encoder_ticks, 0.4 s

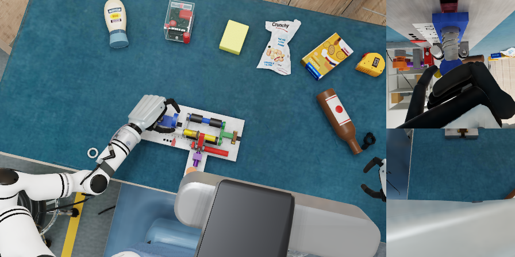R joints 3 -39 25 -105 -86 39 20, 335 -420 191, 4 57 -82, 100 -6 1, 29, tips -31 80 135, -35 123 134, -30 80 72, -46 83 67, -64 89 60. L joints -32 -97 -22 -89 58 47 15, 411 102 76, -2 -89 -45, 100 -5 5, 47, tips 35 70 136, 39 132 135, 32 81 71, 49 85 65, 65 90 57. Camera 194 1 1125, 19 4 -98, 20 -98 0
2087,1599,2337,853,1073,2487,2275,29,-31,80,135,-35,123,134,-30,80,72,-46,83,67,-64,89,60,1687,948,1799,1031,2709,2578,2218,47,35,70,136,39,132,135,32,81,71,49,85,65,65,90,57

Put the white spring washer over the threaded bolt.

2087,1599,2337,853,1073,2487,2275,30,-31,80,135,-35,122,134,-30,80,72,-46,83,67,-64,89,60,1692,1005,1792,944,2661,2592,2263,52,35,70,136,39,132,135,32,81,71,49,85,65,65,90,57
